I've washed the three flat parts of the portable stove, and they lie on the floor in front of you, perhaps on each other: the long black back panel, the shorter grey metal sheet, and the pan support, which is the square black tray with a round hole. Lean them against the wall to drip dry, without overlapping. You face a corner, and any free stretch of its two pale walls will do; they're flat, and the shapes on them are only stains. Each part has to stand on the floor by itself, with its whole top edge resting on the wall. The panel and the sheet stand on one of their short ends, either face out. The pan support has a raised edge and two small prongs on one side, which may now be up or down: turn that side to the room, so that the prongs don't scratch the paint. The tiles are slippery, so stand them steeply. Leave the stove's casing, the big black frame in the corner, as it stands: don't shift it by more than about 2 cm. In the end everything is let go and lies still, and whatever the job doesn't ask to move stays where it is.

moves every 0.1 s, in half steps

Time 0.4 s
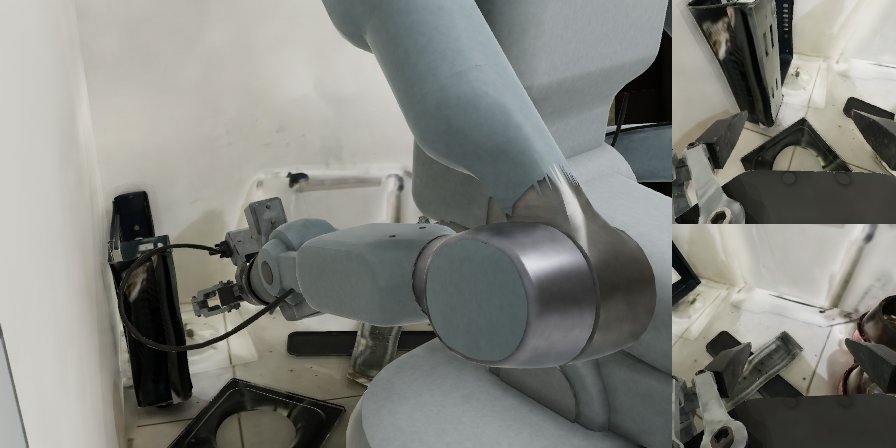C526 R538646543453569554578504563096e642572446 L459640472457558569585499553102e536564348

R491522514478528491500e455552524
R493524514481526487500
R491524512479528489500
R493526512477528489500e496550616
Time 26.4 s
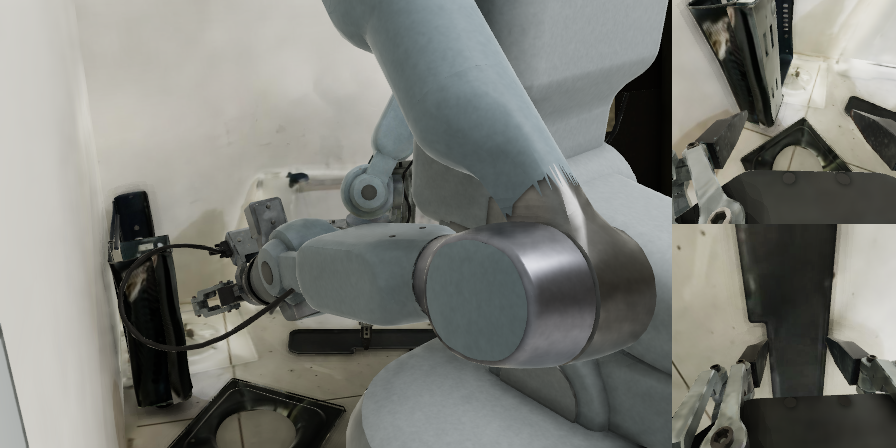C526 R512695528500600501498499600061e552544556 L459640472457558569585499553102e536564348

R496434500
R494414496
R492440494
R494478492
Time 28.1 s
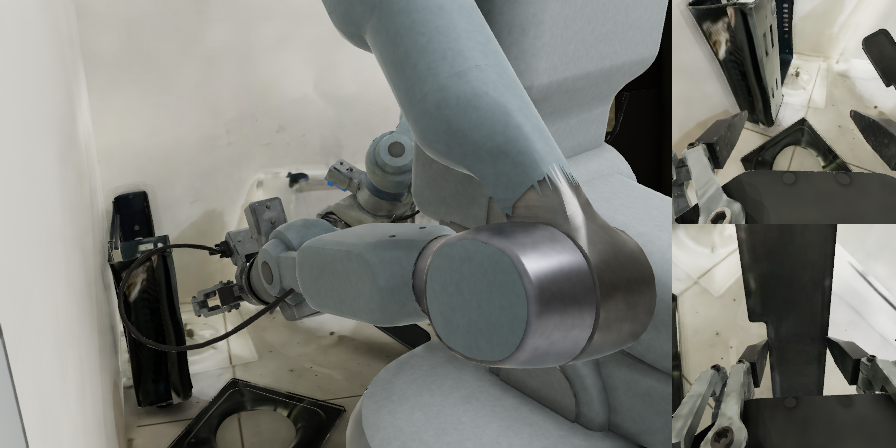C526 R498668532469591529546488588061e566541562 L459640472457558569585499553102e536564348

R472470495509528522500
R468468496511528525500
R470472497511528523500
R470472497511528523500
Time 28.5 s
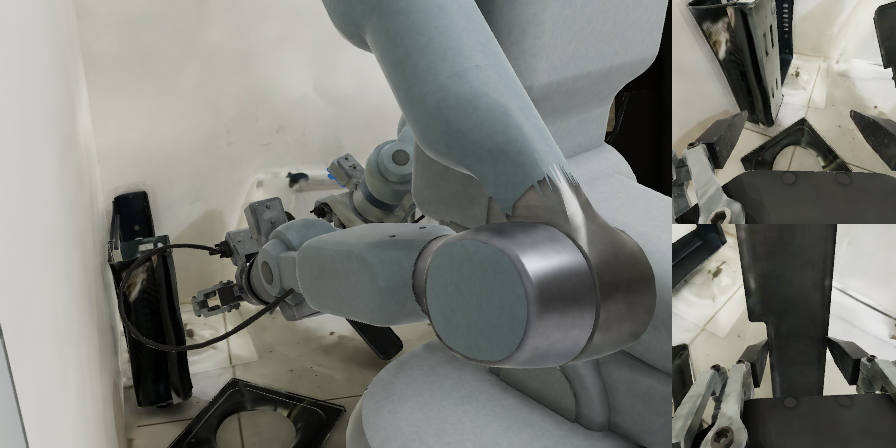C526 R492661533462580546568491573061e564549559 L459640472457558569585499553102e536564348

R472468505513528525500e489542475
R477468511513528523500e497546476
R487468521515526523500
R488462531517524525500
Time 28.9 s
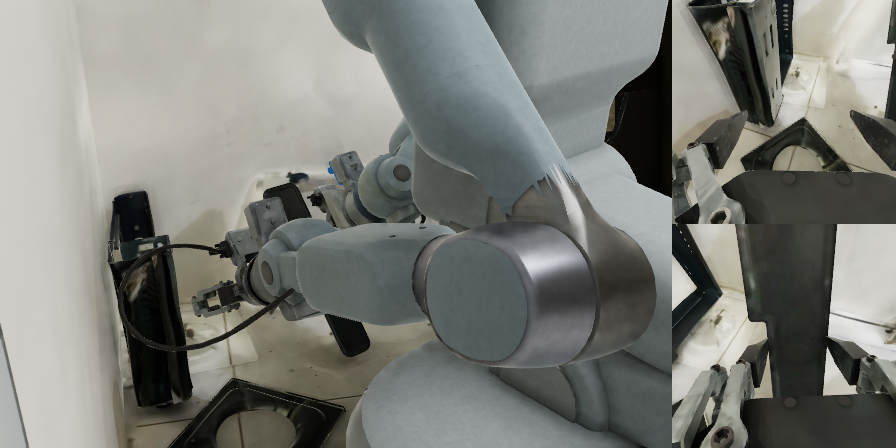C526 R487653537459567562582497557061e565558553 L459640472457558569585499553102e536564348

R503458552521522521500e598586471
R515454569525518519500e704658420
R554474583521524513500e668608432
R555486571516518509500
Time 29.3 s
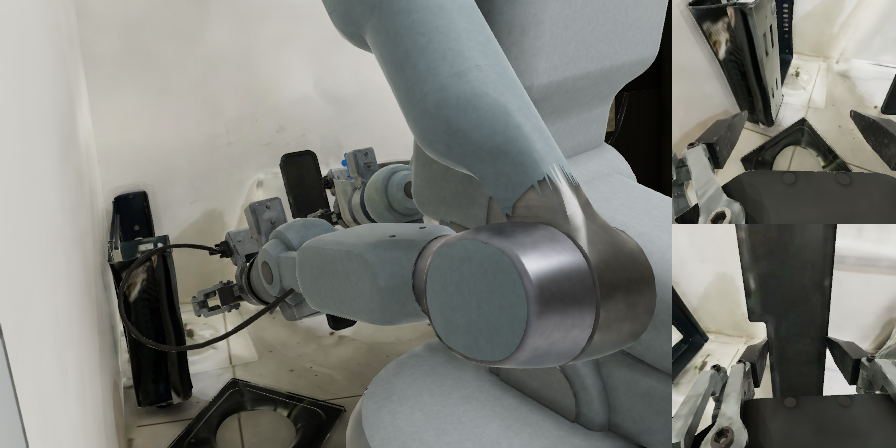C526 R491644550459549577588499548061e589576543 L459640472457558569585499553102e536564348

R527472559515508511500
R520482541510506506500e543512484
R528488539510508504500e549520472
R540490548512510507500
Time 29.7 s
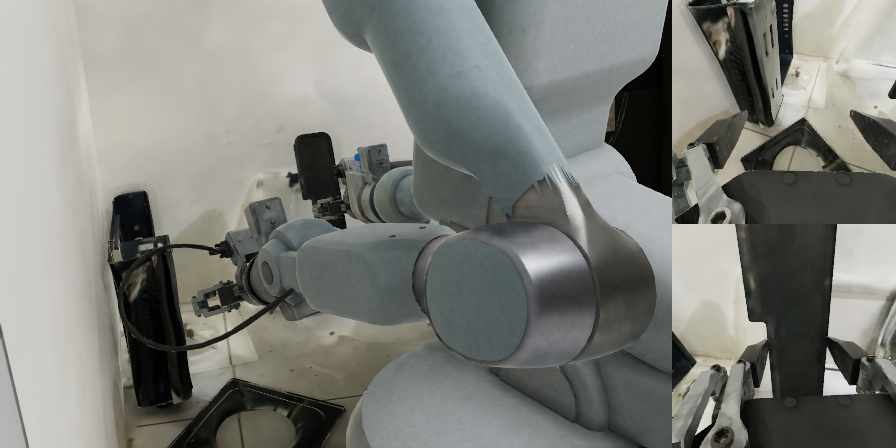C526 R495639559460540583590500543061e598578541 L459640472457558569585499553102e536564348

R549490563514512507500
R530492542510508504500e541516472
R530502536508510502500e544528456
R548514542506514502500
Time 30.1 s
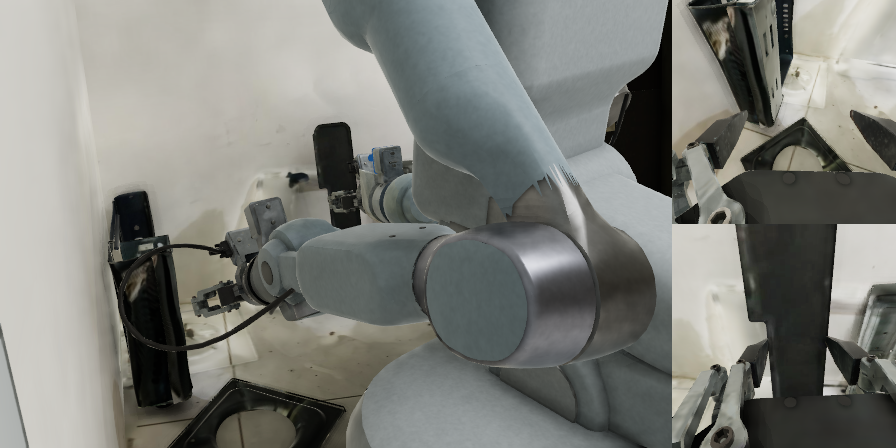C526 R503638569465532588593500537061e606581536 L459640472457558569585499553102e536564348

R551514553508514502500
R534508540508510502500e530518465
R512514533508506502500e522528453
R506524530506504502500
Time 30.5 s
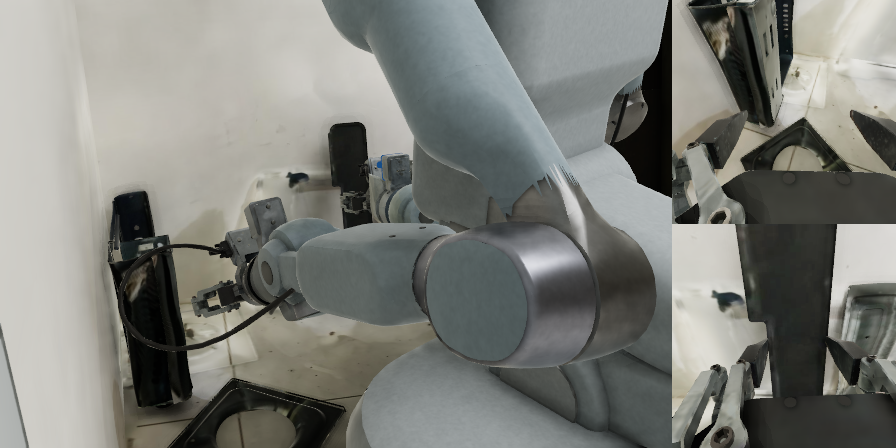C526 R508641577469527591595500532061e610584530 L459640472457558569585499553102e536564348

R504520532506504502500
R501514526506502502500e503518472
R495508520e506520464
R505514516502502500500
